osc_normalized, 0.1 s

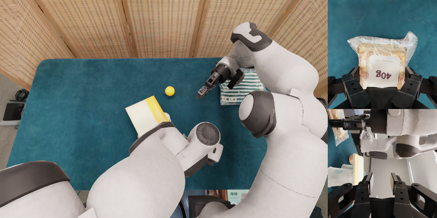R 498 -201 186, -71 71 0, 0 0 100, 30. L 278 -160 44, 0 1 -100, -90 43 0, 69. Camera 161 -41 851, 37 0 -93, -1 -100 -1

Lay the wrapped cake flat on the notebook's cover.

[0.000, 0.000, 0.000, 0.000, 0.000, 0.000, 0.28, 0.001, 0.000, 0.123, 0.001, 0.000, -0.056, -0.62]
